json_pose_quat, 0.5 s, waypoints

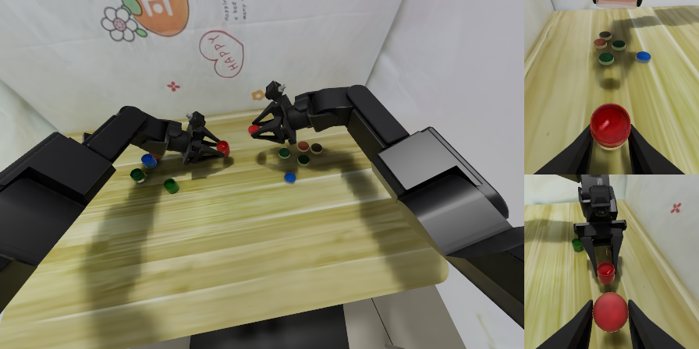R 599 38 148, 5 89 -46, 100 -5 2, 34. L 595 141 69, 10 -86 -49, -99 -11 -1, 33. Base. Camera 219 24 590, 49 0 -87, 0 -100 0
{"right": {"position": [0.599, 0.038, 0.148], "rotation": [0.353, -0.613, -0.594, -0.384], "gripper": 0.034}, "left": {"position": [0.595, 0.141, 0.069], "rotation": [0.333, 0.641, -0.579, 0.379], "gripper": 0.033}, "base": [0.000, 0.000, 0.000]}

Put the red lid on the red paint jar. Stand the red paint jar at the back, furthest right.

{"right": {"position": [0.599, 0.063, 0.141], "rotation": [0.369, -0.599, -0.605, -0.373], "gripper": 0.024}, "left": {"position": [0.599, 0.138, 0.070], "rotation": [0.347, 0.619, -0.605, 0.361], "gripper": 0.022}}
